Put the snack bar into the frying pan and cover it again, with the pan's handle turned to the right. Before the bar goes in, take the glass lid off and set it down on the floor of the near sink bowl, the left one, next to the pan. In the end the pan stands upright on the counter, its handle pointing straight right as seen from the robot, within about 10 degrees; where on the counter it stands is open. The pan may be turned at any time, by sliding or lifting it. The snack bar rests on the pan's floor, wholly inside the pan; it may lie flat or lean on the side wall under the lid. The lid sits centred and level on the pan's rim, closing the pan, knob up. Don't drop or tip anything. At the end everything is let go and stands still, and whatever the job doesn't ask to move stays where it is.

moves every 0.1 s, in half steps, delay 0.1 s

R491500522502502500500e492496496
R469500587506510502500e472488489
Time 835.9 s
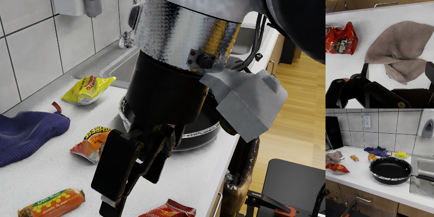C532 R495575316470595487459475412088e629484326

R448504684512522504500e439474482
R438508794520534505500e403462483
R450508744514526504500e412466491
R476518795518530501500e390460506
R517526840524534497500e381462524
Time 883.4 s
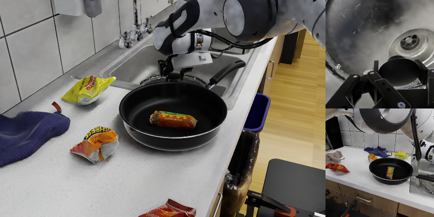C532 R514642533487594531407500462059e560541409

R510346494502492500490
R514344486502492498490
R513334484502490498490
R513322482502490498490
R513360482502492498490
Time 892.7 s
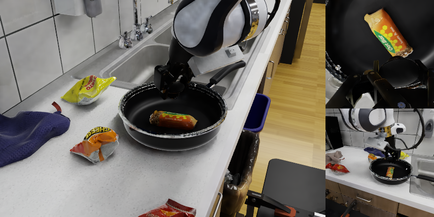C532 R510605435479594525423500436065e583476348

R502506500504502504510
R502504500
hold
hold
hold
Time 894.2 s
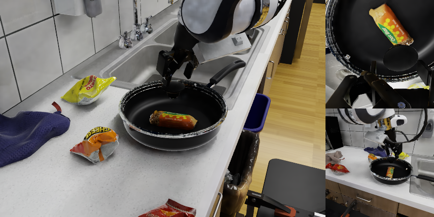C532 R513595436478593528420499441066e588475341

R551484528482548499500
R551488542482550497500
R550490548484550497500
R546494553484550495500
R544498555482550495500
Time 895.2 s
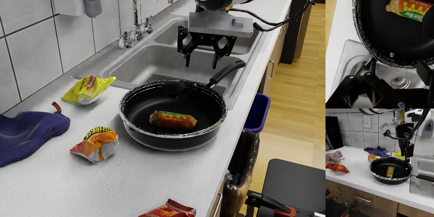C532 R530593451492598520400491504066e587476346

R544498557480550497500
R542498557480552497500
R542498555480552497500
R540500553480552497500
R538500551480552499500
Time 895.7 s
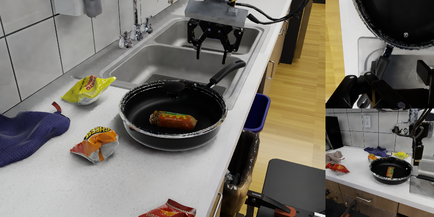C532 R539593460498599513407493536066e585477354

R534506547480552499500
R529510543480552501500
R525518537480546501500
R521524533480542501500
R517540527484528501500
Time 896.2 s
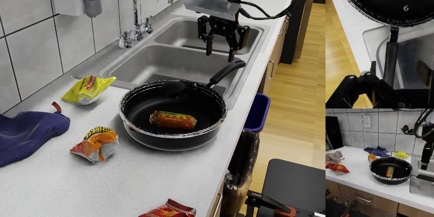C532 R545596468501600505422498563066e583480363

R513550524488518502500
R507542516490510502500
R502542512494506502500
R496538510
R494536508
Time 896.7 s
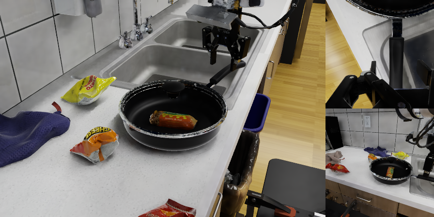C532 R548604470502600501427501568066e581483369

R496530506
R496526504
R496520502
R496518502
R496518500
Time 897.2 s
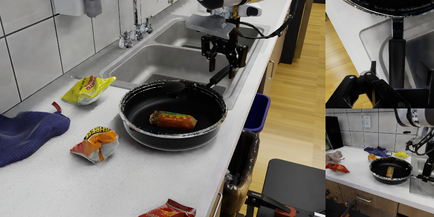C532 R547610471502600501427501568066e579485373

R498518500
R498518498
R498512498
R498506498
hold
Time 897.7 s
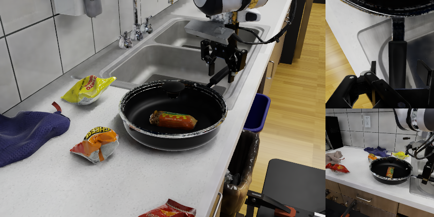C532 R547613471502600501427501568066e578486374

R498498498
R498498498
hold
hold
hold
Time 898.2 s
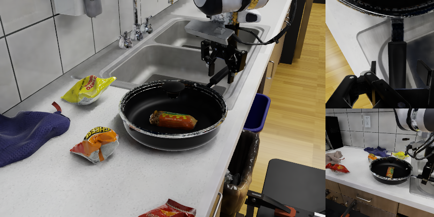C532 R547613471501600500428501569066e578486374

R498498498
R498498498
R498498498
R498498498
R498498498
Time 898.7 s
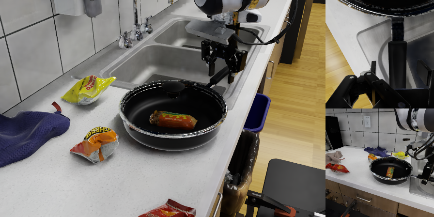C532 R547613471501600500428500569066e579486375

hold
hold
hold
hold
R502498498500500500460
R502498498500500500460
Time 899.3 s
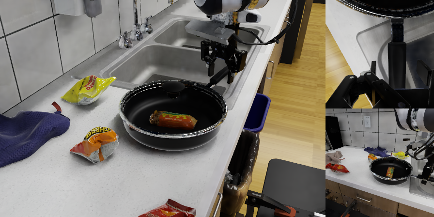C532 R547613471500600500427500569063e579486375

R502498498500500500460
R500498498500500500460
R500498498500500500460
R500498498500500500464
R500498498500500500473
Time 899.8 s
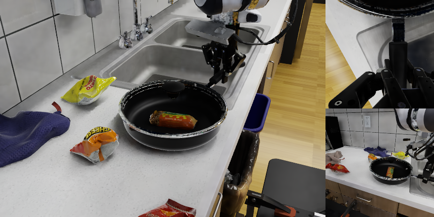C532 R547613471500600500427500569027e579486375

R500498498500500500474
R500498498500500500474
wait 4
R486498512498488500490
R473498525498476500490
R461498539498464500490
R454498552498458500490
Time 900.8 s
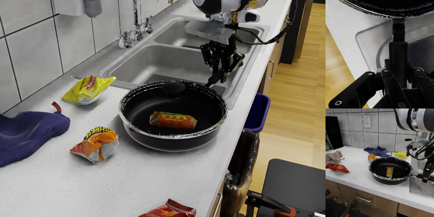C532 R545613472500600500422500563026e578487376

R452500558498456498490
R452500562498458498490
R456500559498460498490
R458500557500462498490
R474498547500472498490
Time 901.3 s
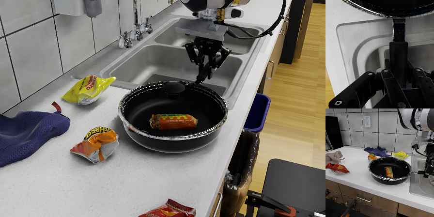C532 R536613478499600500411499545026e575490380

R489498538500482496490
R501498530500490496528
R507498526500494496528
R509498522500496496528
R509502516500498496520
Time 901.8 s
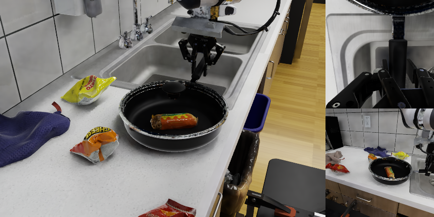C532 R533612482498600500407498537043e574492383

R506508510498498494511
R506510508498498494500
R504510508498498494500
R504512508
R506512508
R506512508
R506512508
R506512508
R506512508
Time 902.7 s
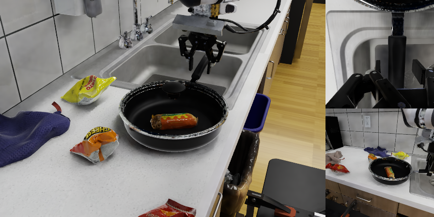C532 R533612482498600500407498536054e574492383

R504488508498498496534
R502464508500500496534
R502430508500500498531
R502406504500500498522
R504398498500502500514
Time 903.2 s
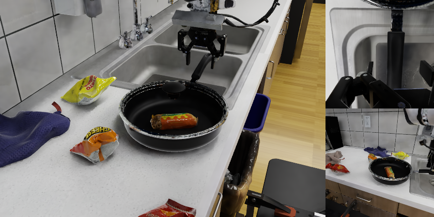C532 R533607484500600499406500535079e574492383

R504398496502502500505
R506430492
R506462492
R506486492
R506498492
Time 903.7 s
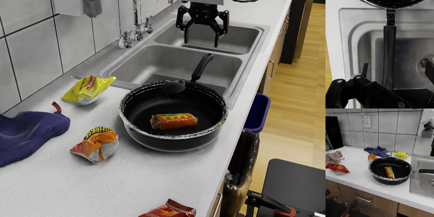C532 R533593484500600500406500535088e576489379

R506500492
R504500494
R504500494
R504500494
R504500494
R504500494
R504500494
R504500494
R504500494
R504500494
R502498496
R502496498
R500496498
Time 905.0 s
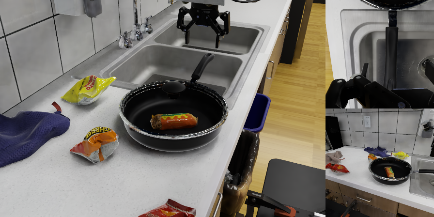C532 R533594483500600499407500536088e576489378

R500496498
hold
hold
hold
hold
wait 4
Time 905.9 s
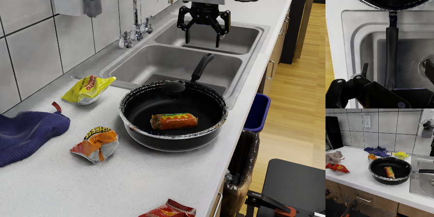C532 R534593483500600500407500536088e576488378

hold
hold
hold
hold
hold
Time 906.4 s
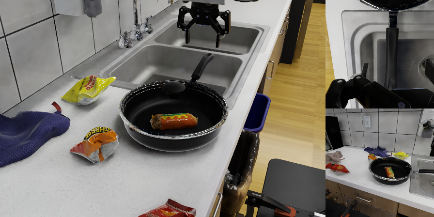C532 R534593483500600500407500536088e576488378

hold
hold
hold
hold
hold
